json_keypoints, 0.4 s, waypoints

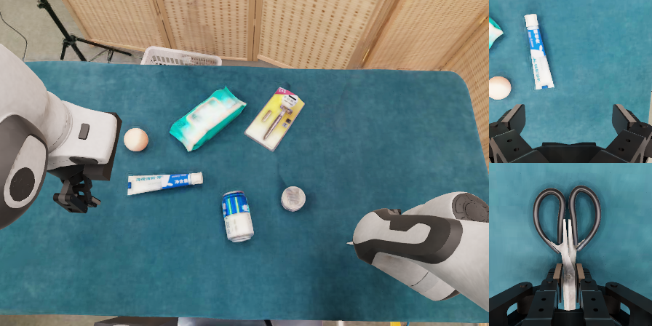R 317 -364 21, 0 0 -100, -99 -11 0, 12. L 334 254 299, 0 -1 -100, -100 -3 0, 85. Camera 173 -10 854, 36 2 -93, 9 -100 1
{"right": {"points": [316.7, -364.0, 140.6, 332.8, -362.0, 20.6, 300.9, -365.6, 20.6]}, "left": {"points": [333.3, 255.0, 419.4, 281.3, 251.9, 299.3, 386.2, 255.4, 299.6]}}

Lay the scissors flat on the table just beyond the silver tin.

{"right": {"points": [332.1, -346.0, 204.1, 342.2, -344.6, 84.2, 322.1, -346.9, 84.1]}}
